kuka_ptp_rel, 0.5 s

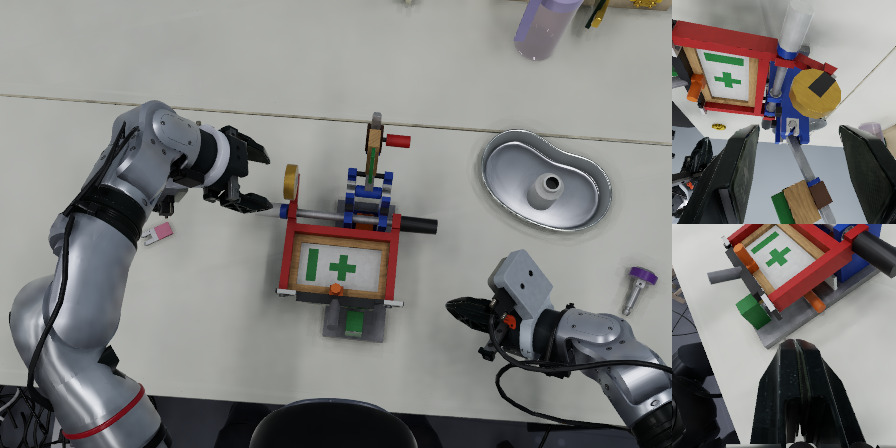R joints -7 -93 13 -25 83 26 35, 223 -125 110, 30 79 -53, 78 -53 -34, 0. L joints -124 53 -134 27 94 -7 65, 343 96 162, 6 -54 -84, 99 14 -1, 50. Camera 68 2 925, 29 1 -96, 5 -100 0

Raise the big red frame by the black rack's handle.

R: PTP_REL {A1 21.54, A2 2.88, A3 -9.21, A4 13.45, A5 3.97, A6 -15.69, A7 16.71}
L: PTP_REL {A1 0.12, A2 2.95, A3 1.85, A4 -2.97, A5 -6.46, A6 -9.57, A7 0.02}
L: GRIP(40.7)
